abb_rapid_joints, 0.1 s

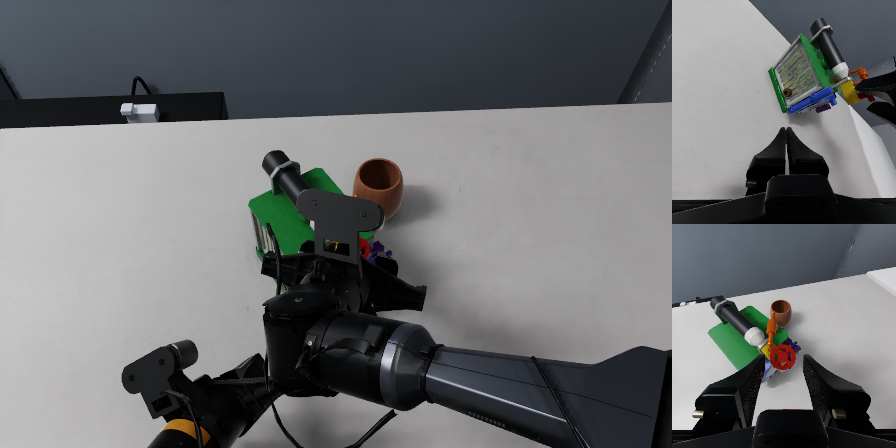R joints 67 109 -80 -56 65 104, 339 -27 173, 74 -23 -63, -32 -95 -2, 50. L joints -64 89 -17 -43 -39 -28, 254 92 87, 78 -36 -52, 6 -78 62, 0. Camera -8 16 719, 59 -4 -81, -6 -100 0
T_ROB_R: MoveAbsJ [67.1,109.3,-79.6,-55.9,65.3,103.9], vmax, fine, tool0;
T_ROB_R: g_MoveTo 50.3;
T_ROB_L: MoveAbsJ [-63.8,88.6,-17.0,-43.4,-39.0,-28.0], vmax, fine, tool0;
T_ROB_L: g_MoveTo 0.0;

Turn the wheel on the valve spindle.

T_ROB_R: MoveAbsJ [66.4,109.3,-79.2,-56.2,64.0,104.5], vmax, fine, tool0;
T_ROB_R: g_MoveTo 50.8;
